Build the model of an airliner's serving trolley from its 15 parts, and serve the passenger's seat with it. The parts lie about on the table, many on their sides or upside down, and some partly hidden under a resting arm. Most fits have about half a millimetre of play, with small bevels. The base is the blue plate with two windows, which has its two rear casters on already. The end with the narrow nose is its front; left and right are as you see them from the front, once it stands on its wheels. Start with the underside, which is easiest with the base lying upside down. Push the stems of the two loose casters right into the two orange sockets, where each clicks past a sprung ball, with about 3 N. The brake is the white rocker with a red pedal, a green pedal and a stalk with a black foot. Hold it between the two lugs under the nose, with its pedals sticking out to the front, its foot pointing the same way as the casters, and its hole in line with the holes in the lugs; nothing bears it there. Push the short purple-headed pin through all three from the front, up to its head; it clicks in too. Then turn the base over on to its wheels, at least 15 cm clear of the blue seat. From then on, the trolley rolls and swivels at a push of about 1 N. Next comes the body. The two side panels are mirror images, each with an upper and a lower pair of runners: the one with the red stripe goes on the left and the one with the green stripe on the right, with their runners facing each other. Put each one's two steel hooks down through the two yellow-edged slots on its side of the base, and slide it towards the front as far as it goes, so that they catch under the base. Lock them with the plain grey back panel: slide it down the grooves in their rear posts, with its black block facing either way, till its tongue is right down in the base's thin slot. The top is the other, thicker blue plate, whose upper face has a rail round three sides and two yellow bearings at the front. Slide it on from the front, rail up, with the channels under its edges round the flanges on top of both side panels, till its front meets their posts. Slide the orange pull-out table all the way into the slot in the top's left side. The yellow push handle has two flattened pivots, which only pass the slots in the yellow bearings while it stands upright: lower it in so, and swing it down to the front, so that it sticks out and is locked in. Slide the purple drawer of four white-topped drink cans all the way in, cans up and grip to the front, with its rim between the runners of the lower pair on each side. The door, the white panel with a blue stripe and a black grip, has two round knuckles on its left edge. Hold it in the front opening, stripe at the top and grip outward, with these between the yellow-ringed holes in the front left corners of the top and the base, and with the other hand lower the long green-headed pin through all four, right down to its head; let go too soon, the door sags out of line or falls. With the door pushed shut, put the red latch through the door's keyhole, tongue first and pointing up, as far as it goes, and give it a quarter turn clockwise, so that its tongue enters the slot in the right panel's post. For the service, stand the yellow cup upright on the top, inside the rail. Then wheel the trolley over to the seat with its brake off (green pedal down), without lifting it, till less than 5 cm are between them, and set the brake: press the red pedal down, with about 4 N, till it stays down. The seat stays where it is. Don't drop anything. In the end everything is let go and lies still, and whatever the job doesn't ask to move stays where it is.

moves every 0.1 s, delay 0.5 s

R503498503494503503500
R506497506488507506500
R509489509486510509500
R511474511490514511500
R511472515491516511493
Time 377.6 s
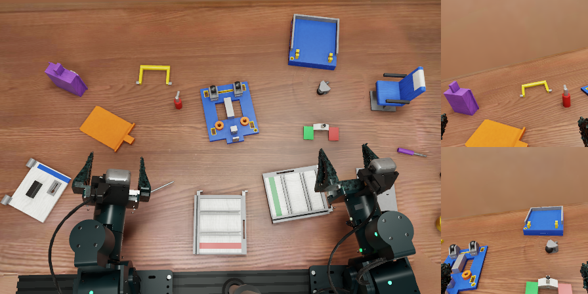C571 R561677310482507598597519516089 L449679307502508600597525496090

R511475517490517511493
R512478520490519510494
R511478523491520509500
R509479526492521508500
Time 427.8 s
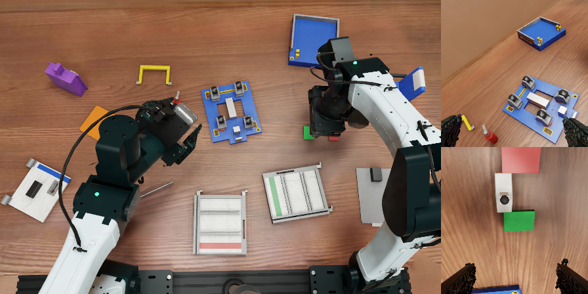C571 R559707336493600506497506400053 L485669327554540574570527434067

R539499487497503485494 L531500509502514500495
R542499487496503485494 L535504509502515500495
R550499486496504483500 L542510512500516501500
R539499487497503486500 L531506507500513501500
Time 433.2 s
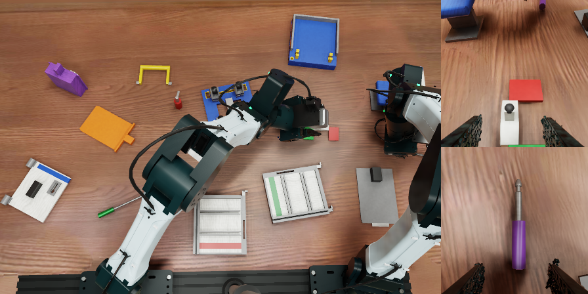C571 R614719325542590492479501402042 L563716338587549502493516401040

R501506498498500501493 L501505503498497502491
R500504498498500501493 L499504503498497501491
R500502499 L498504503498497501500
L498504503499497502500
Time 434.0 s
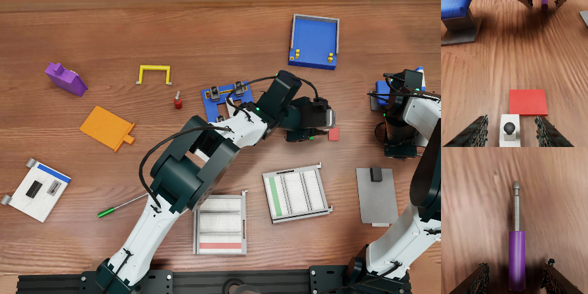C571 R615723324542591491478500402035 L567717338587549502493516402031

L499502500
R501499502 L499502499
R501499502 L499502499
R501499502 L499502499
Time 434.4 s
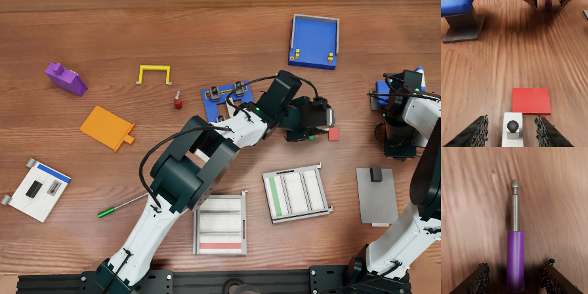C571 R615724324541591491479500402034 L566718339587550503495515401029

R501499502501500500492 L499502499499500500492
R500499502501500499492 L499502499500500500492
R500499502 L499502499
L499502499
L499502499
hold
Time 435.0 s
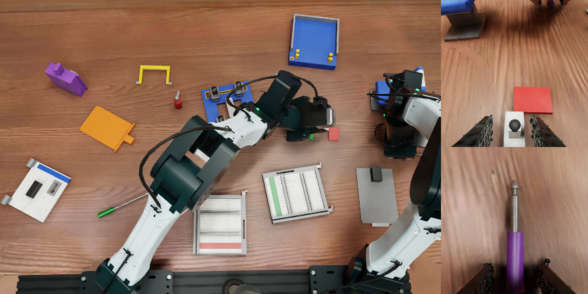C571 R615724324541591490479499402027 L566718339587550504496515401023

R500499501500500500478 L499502499499500500483
R500499501500500500478 L499502499499500500483
R500499501500500500491 L499502499500500500493
R500499501500500500491 L499502499500501500493
R500500500500500500491 L499502499499501501493
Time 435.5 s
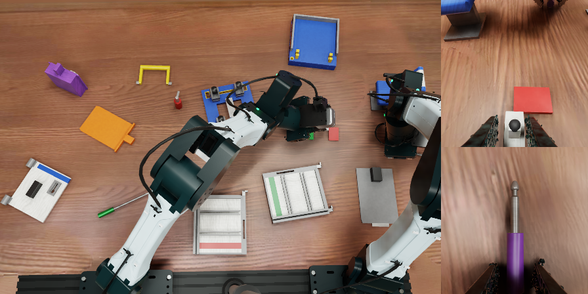C571 R616724324541591490478499402022 L566718339587550504496515401017

L499501499
hold
hold
hold
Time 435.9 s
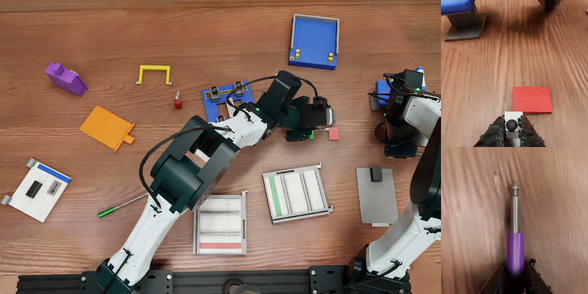C571 R616724325541591491479500402010 L566718339587550504496515401008

hold
hold
hold
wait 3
R499486499 L499487501
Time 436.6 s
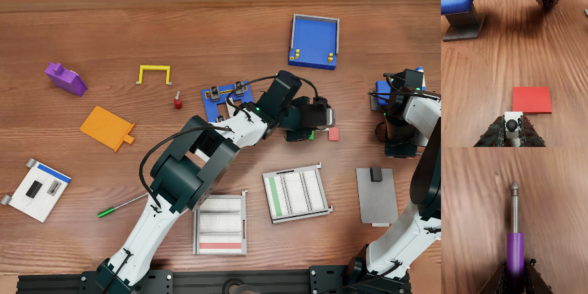C571 R616723325541591491479500402010 L566718339587550503495515401008

R499472499 L498473502501499500493
R490466502504494501491 L485466501502497499493
R482464508509489501491 L474460500505495498493
R480469506509488501491 L474459501506495497493
R473482497506486503491 L469458506509494496493
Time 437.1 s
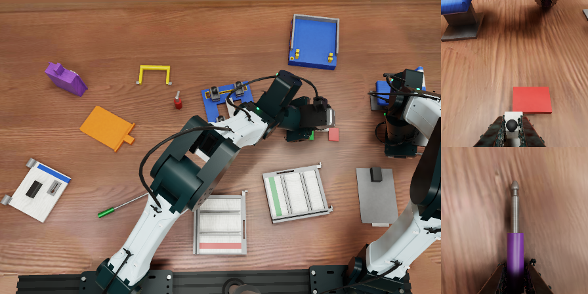C571 R615723324541591490478499402010 L566718339586550502495514401008

R470492491503485505491 L465459507510493495493
R469494492503484505491 L462462505510493496493
R469492495505483505491 L460464505510492497493
R468492494506483505491 L459464504511492497493
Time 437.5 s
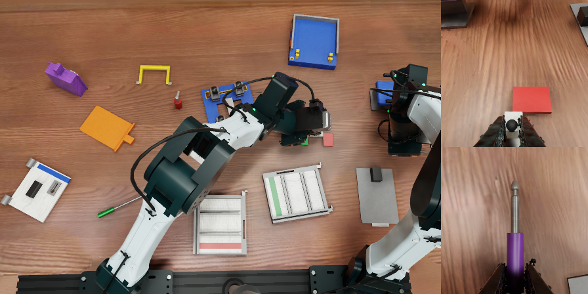C571 R613715324541591493483500402010 L561717335584554500495509400008

R469492493505483505491 L460465503511493497493
R469493494505483505491 L460466504511493497493
R469494494505482505491 L459467503511493497493
R469494493505483505491 L460469502510493497493
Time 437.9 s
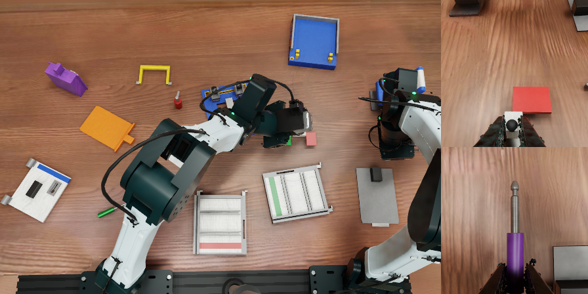C571 R605713322538592500497502400010 L549714334584554507501510401007

R468494493504483505491 L459469502510493497493
R468494494505482505491 L459470502511493497493
R469495494505483505491 L460471501511494497493
R465494491505480505491 L468481501510496497493
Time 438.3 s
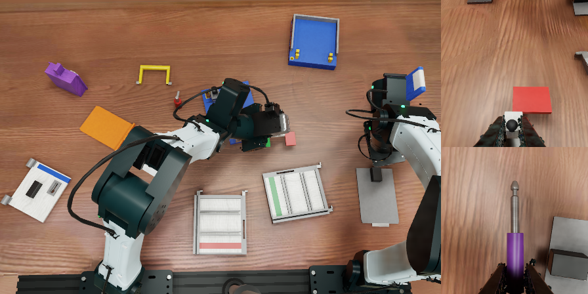C571 R596711321534593511513506401010 L535711333582555514508513401007

R461494491506478506491 L476491500510497497493
R458493490506476507491 L487492500508499498493
R457493490506476507491 L494488499506500498493
R457494489506475506491 L498483502506501497493
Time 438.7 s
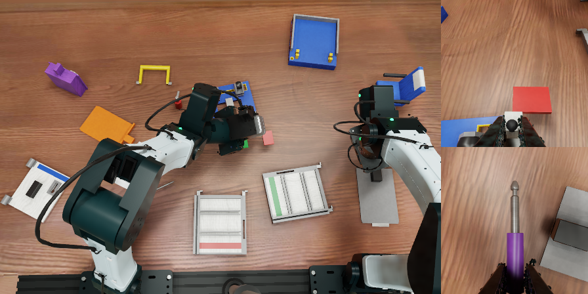C571 R587710320528594519529511405010 L521708332580555523516516403007

R457495489506475506491 L498483502506500497493
R458495488505475506491 L498483502506500497493
R458495488505475507491 L499484502506500497493
R458495488506475507491 L499484503505500498493
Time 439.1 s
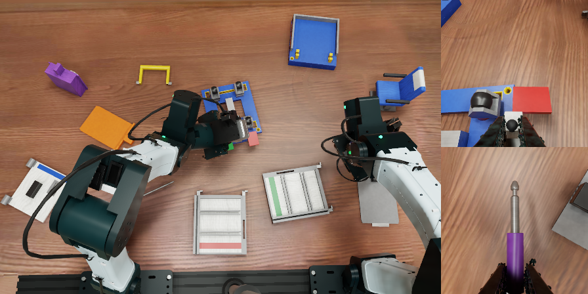C571 R576708318518594529548517414010 L514710331579554527520520404007

R458495488506475507491 L500487503504500498493
R458495487506474506491 L500493501
R458495486506474506491 L500498500
R458501485506474506491
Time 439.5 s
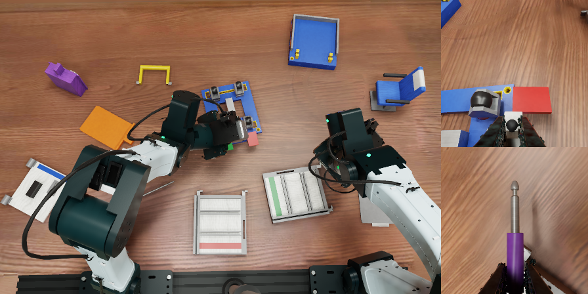C571 R563706316506593537567524430010 L513709331580553528519521404007

R459507485505475506491
R460516484505475506491
R461523483504474506491
R462529481503474504491
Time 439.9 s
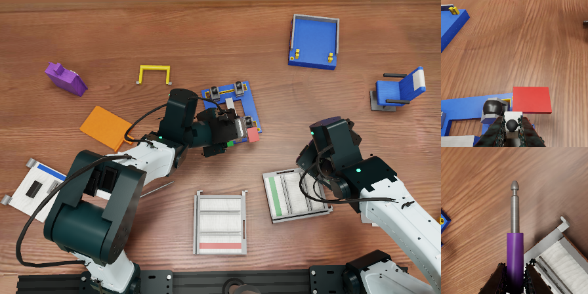C571 R550704314491590543581532450010 L513706332581551530520525405007

R464531479502474503491
R475522481501481502491
R479519482501483502491
R479516485502484503491
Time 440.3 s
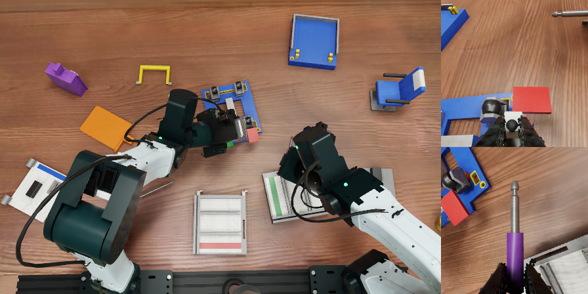C571 R536705312474584547587541475010 L513706331581551530520524405007

R480517485501484502491
R484517484500486502491
R489511486500489502491
R492509490499491501491
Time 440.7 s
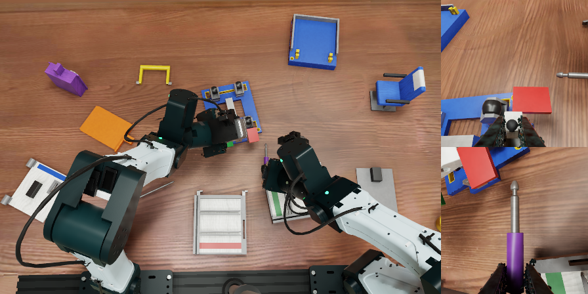C571 R526712310462581545589545495010 L513706331581551530520525405007

R493507494499493501491
R492505497500493502491
R491502500501494503491
R490500502501494503491
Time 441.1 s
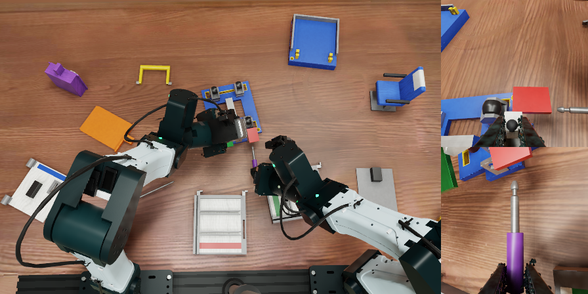C571 R520716309455578543588547507010 L513706331581551530520525405007

R490499503501494503491
R489496504501495503491
R489492505502496504491
R491491504502497504491
